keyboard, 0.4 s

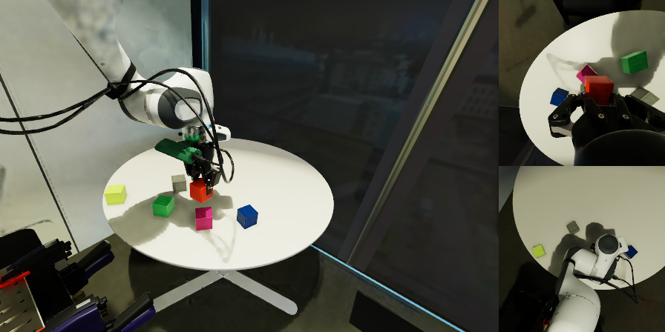R -113 381 533, 2 100 -2, -83 3 55, 46. Camera 509, 4 47 88, 100 -9 0

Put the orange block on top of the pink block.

> d8 f9 s5 x39
